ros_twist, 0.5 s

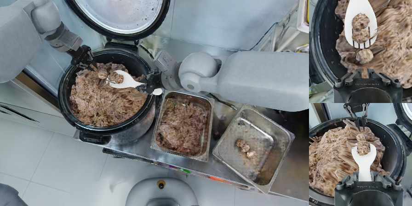R 515 105 298, 33 58 -74, 87 -50 -1, 32. L 617 293 269, 10 -21 -97, -83 53 -19, 16. Camera 180 52 876, 40 -1 -91, -4 -100 0

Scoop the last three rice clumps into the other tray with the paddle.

right_twist: {linear: {x: 0.002, y: 0.001, z: -0.003}, angular: {x: 0.02, y: 0.00, z: 0.01}}
right_gripper: {position: 0.000}
left_twist: {linear: {x: -0.007, y: -0.012, z: -0.009}, angular: {x: 0.00, y: 0.00, z: 0.00}}
left_gripper: {position: 0.016}
